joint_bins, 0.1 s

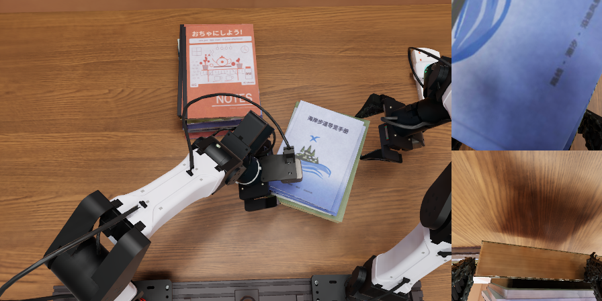R joints -20 110 83 -77 -31 67, 323 -278 116, 2 53 -85, -100 2 -1, 90. L joints -45 100 63 -29 25 38, 231 -73 93, -3 -56 -83, -100 -2 5, 90. Camera 32 35 897, 32 -1 -95, -3 -100 0

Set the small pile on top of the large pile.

134 131 133 128 127 135 255 135 128 130 122 132 135 255
